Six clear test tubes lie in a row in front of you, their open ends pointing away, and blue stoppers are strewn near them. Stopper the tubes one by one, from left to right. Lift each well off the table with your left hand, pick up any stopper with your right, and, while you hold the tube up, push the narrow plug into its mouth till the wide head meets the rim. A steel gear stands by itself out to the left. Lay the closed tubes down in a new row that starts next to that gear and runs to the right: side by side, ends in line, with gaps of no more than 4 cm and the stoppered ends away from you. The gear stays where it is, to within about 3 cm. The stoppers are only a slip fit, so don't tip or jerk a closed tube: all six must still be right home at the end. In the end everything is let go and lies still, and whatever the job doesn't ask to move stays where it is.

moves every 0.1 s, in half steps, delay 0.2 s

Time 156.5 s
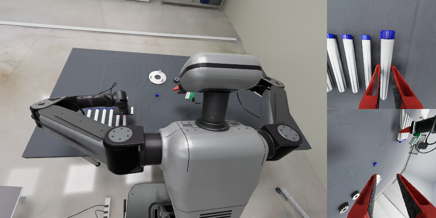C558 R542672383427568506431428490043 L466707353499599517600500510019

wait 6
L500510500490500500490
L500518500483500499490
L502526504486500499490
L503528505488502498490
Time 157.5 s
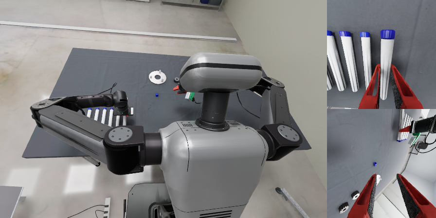C558 R542672383427568506431428490043 L466709351499599512599500510019

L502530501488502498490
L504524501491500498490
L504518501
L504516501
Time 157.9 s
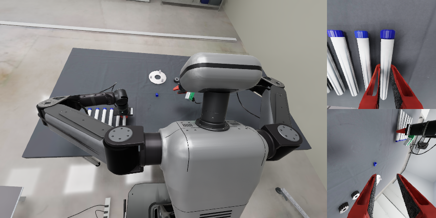C558 R542672383427568506431428490043 L465714352498600504599501510019

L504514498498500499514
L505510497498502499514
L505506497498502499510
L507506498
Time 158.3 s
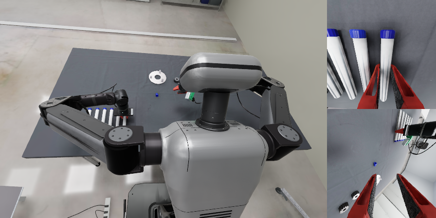C558 R542672383427568506431428490043 L465716352499600503599501511025

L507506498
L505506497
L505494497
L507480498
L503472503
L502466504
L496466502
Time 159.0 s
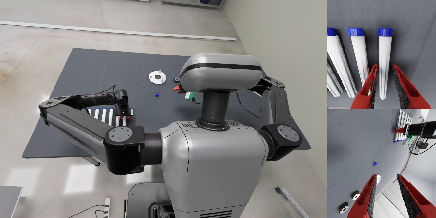C558 R542672383427568506431428490043 L466714351500600502600500509030

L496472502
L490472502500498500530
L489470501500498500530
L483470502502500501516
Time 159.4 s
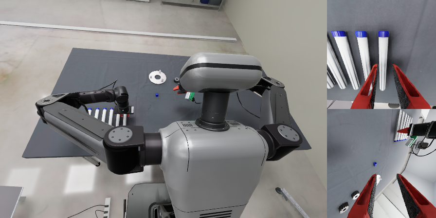C558 R542672383427568506431428490043 L466709352500600502600500509037

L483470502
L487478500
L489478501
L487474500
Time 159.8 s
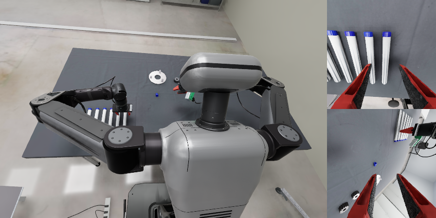C558 R542672383427568506431428490043 L464703352500600503600500510059

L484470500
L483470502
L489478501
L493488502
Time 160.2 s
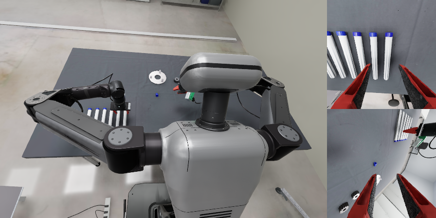C558 R542672383427568506431428490043 L462699351500600503600500510059

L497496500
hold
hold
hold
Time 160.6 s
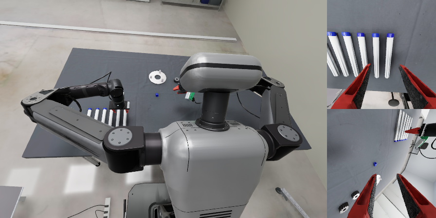C558 R542672383427568506431428490043 L461697352499600503600500510059

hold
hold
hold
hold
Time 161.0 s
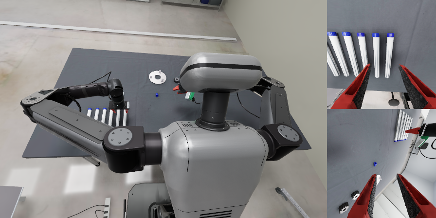C558 R542672383427568506431428490043 L461697352499600503600500510059

hold
hold
hold
hold
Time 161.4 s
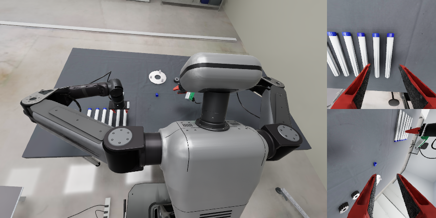C558 R542672383427568506431428490043 L461697352499600503600500510059

hold
hold
hold
hold
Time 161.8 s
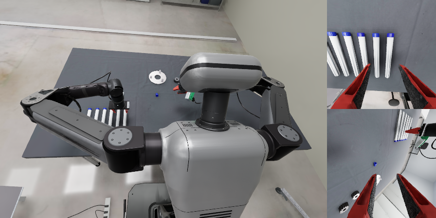C558 R542672383427568506431428490043 L461697352499600503600500510059

done
